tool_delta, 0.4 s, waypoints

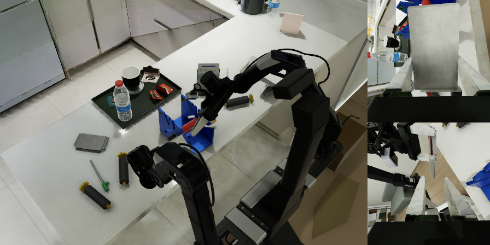R 33 959 790, -61 41 -68, -18 76 63, 33. L -63 991 710, 23 53 82, 51 65 -57, 73. Camera 1148, 0 75 66, 100 0 0

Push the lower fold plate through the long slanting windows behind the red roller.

R502496565500500495501 L500500500500500500486
